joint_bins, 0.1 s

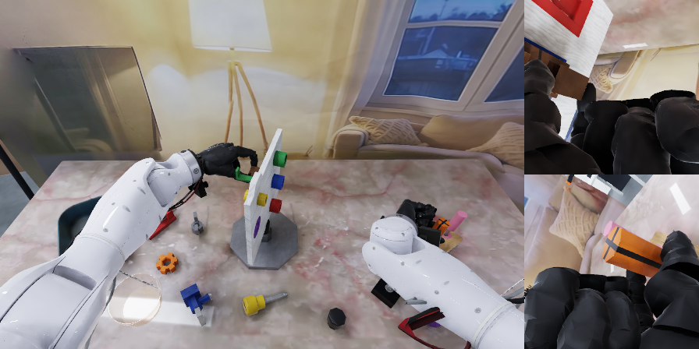R joints -61 -51 38 -76 -119 -10 60, 497 -450 114, -23 -84 -49, -97 25 1, 23, tips -13 -133 179, -12 -170 182, -18 -134 104, -4 -136 98, 14 -135 95. L joints 44 -78 -61 -41 43 -39 -8, 617 18 203, -26 -91 -32, 96 -28 2, 31, tips 7 133 196, 9 174 183, 1 131 108, 14 131 99, 30 132 94. Camera 91 -13 720, 71 0 -71, 1 -100 0

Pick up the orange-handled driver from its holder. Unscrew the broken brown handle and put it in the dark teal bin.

129 129 131 122 134 122 131 1 128 128 128 128 128 128 128 128 128 128 128 128 128 128 128 128 128 128 128 128 128 128 0 128 128 128 128 128 128 128 128 128 128 128 128 128 128 128
